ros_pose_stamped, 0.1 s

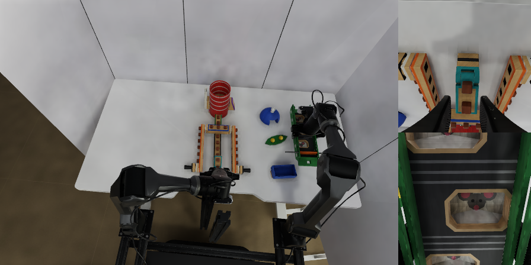R 384 -377 80, 8 -5 -100, 2 -100 5, 80. L 183 -9 99, 53 -1 -84, -2 100 -3, 26. Camera -149 49 993, 49 3 -87, 7 -100 1
right_pose: {position: {x: 0.3839, y: -0.3769, z: 0.0800}, orientation: {x: 0.999, y: 0.009, z: 0.042, w: 0.025}}
right_gripper: {position: 0.0799}
left_pose: {position: {x: 0.1828, y: -0.0090, z: 0.0988}, orientation: {x: -0.014, y: 0.960, z: -0.011, w: 0.278}}
left_gripper: {position: 0.0260}

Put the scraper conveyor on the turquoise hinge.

right_pose: {position: {x: 0.3855, y: -0.2972, z: 0.1317}, orientation: {x: 0.994, y: 0.012, z: 0.099, w: 0.047}}
right_gripper: {position: 0.0394}
left_pose: {position: {x: 0.1855, y: -0.0082, z: 0.0949}, orientation: {x: -0.007, y: 0.959, z: -0.001, w: 0.283}}
left_gripper: {position: 0.0267}
